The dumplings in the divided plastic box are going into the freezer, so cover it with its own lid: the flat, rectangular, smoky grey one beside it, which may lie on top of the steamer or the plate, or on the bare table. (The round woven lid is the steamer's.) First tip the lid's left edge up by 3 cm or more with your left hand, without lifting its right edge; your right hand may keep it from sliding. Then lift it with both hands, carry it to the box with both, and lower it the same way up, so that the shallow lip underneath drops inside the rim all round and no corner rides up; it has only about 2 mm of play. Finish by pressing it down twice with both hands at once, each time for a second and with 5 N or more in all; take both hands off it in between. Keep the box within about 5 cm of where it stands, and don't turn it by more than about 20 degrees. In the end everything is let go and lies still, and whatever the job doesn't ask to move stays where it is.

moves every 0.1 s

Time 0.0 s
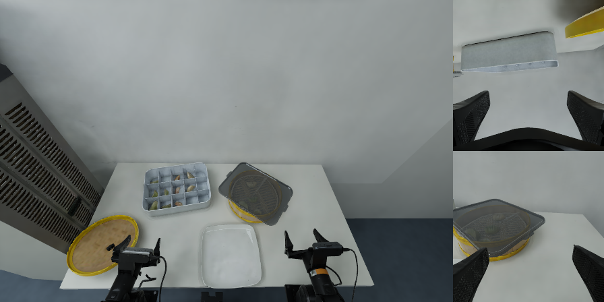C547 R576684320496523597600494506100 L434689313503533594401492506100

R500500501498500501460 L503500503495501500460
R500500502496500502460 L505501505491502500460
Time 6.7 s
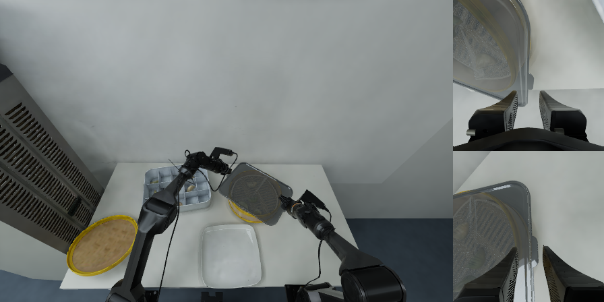C547 R576699353506583555575532443028 L510699399557575533423535554028

R499510501 L498514502
R499510500 L498513502
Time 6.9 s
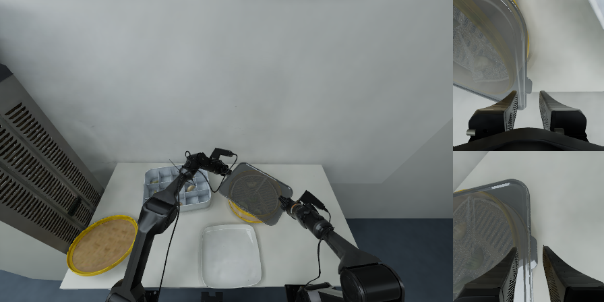C547 R576700353506583556576532443028 L510700399557575533423535554028

R499509500 L498513502
R498507500 L498509502
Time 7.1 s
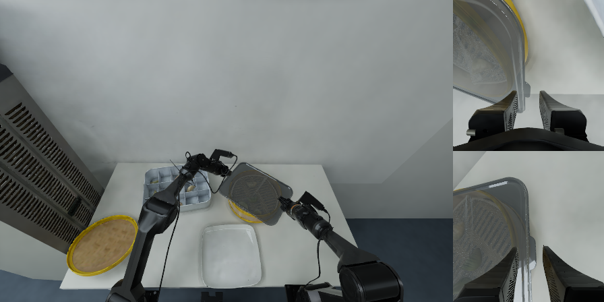C547 R576702353507583556575532443028 L510702399557575533423535554028

R498507500 L498509502
R498508500 L498510502
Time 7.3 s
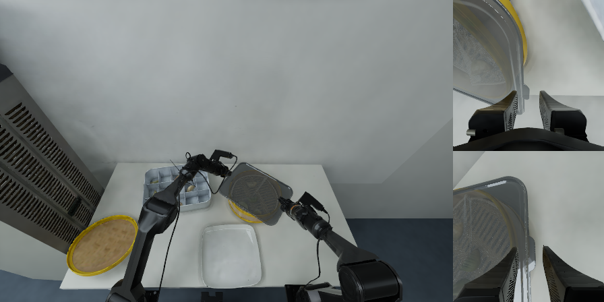C547 R576703353507583556575532443028 L510703399557575533423535554028

R498508500 L498511502
R498506500 L498509502
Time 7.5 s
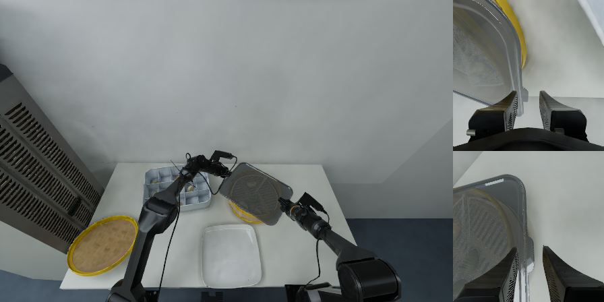C547 R576704353507583556575532443028 L510704399558575533423535554028

R498504500 L498506502
R498502500 L498506501
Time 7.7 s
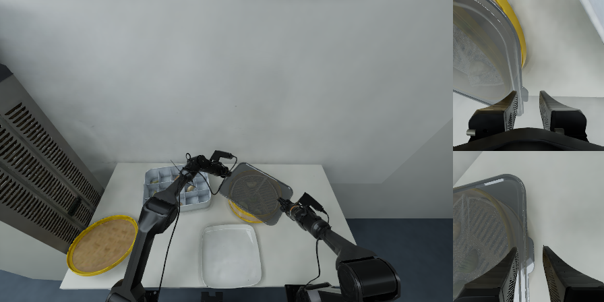C547 R576704353507583556575533443028 L510704399558575533423535554028

R498502499 L498506501
R498502499 L497506501
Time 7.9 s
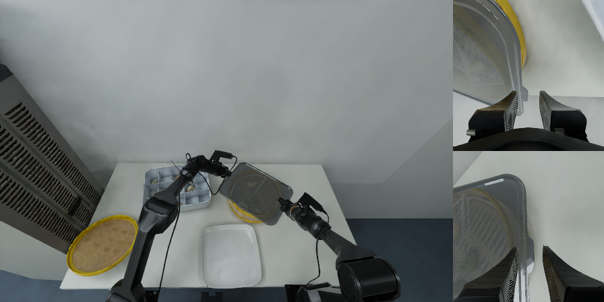C547 R576704353507583556575533443028 L510704400558574533423535554028

R498502499 L498506501
R499502499 L498505500
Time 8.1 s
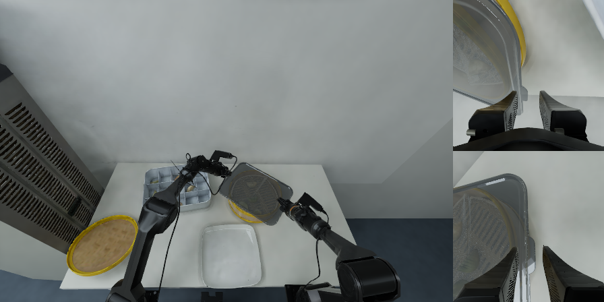C547 R576704354506582557575533444028 L510704400558574534423536553028

R499502498 L498505500
R500501498 L498505499
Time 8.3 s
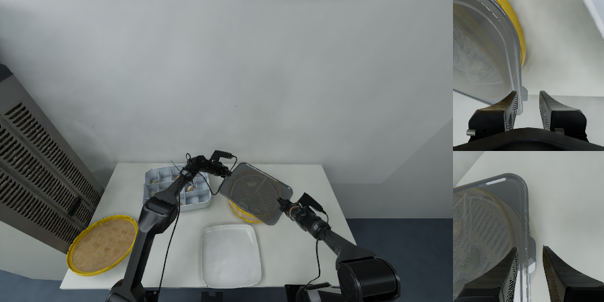C547 R575704354506582557575534444028 L510704400558574534423535553028

R500501498 L498504499
R501501499 L498504499
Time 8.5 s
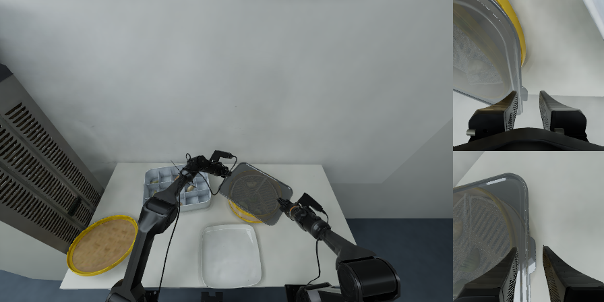C547 R575704354505582557576534444028 L510704400558574534423535553028

L498504499
L498504499
L498503499
R498499502 L505492498500501499500
R496497504501500501500 L510482497501501497500
R496496506 L513477496502501496500
R493495508 L517479491501502496500
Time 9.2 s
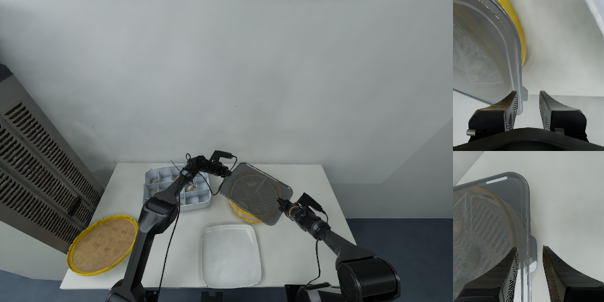C547 R575704354505582557576534445028 L511704400558574534423536553028

R491494510502500502500 L520481488500503497500
R491494510 L521482487499503497500
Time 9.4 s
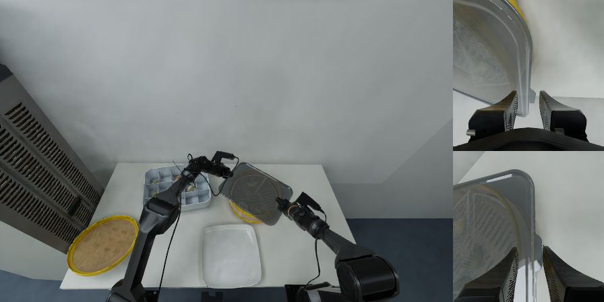C547 R573704354504582557576534445028 L513704398559574533424536554028

R493494509502501502500 L517483488499503497500
R493493509503500502500 L515485489499503497500
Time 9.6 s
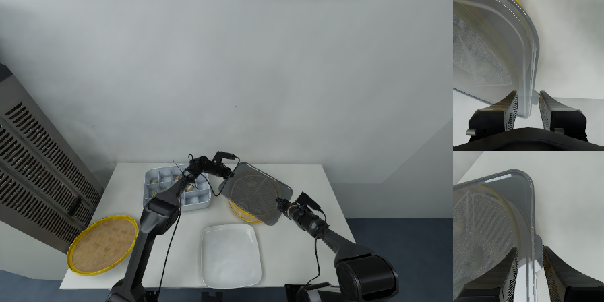C547 R573704354505582556575534444028 L513704398559574533424536554028

R492492510504499502500 L516485488499503497500
R491492511504499502500 L518486486499504497500
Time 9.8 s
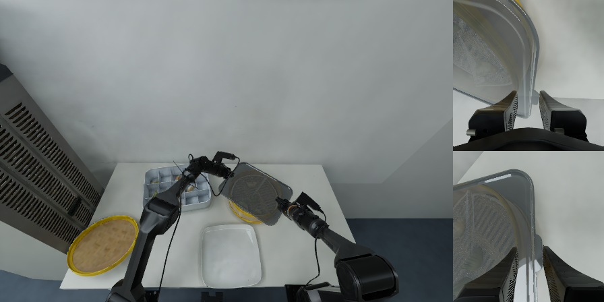C547 R573704354505582556575534444028 L513704398559574533424536554028

R491491511504498502500 L519488485498504497500
R490491512505498502500 L520489483498505497500
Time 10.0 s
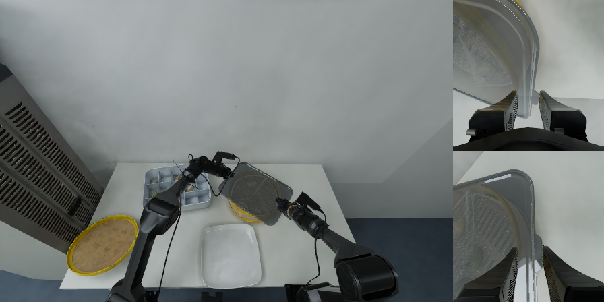C547 R573704354505582556575534444028 L513704398559574533424536554028

R490491512505498502500 L520489483498504497500
R490491512504498503500 L520489483498504497500
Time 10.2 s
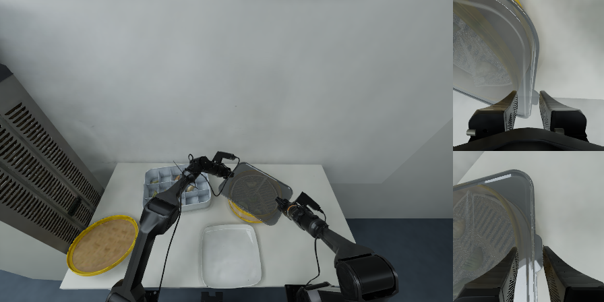C547 R573704354505582557576534444028 L513704398559574533424536554028

R490491511504498503500 L520488483497504497500
R490491511504498502500 L520488483498505497500
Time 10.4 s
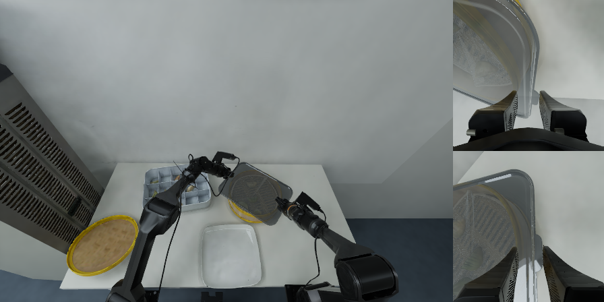C547 R573704354505583556576534444028 L513704398558574533424536554028

R490491511505498502500 L520488483498505497500
R490491511505499503500 L519489484498504497500
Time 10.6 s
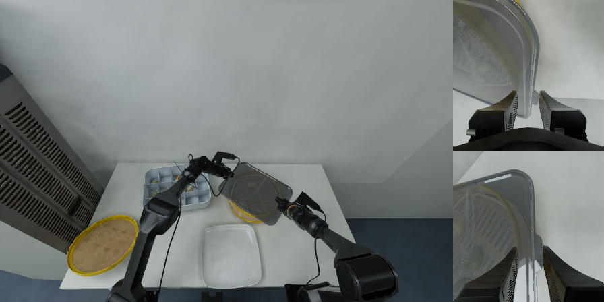C547 R573704354505583556575534444028 L513704398558574533424536554028

R490491511504498503500 L519489484498504497500
R490492511504498503500 L519489484498505497500
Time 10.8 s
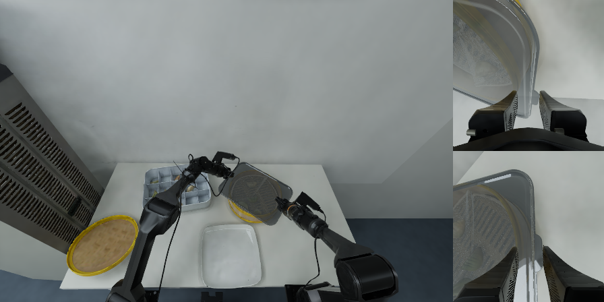C547 R573704354505583556575534444028 L513704398558574533424536554028

R491491511505498502500 L519489484498505497500
R491491511505498502500 L519489484498504497500
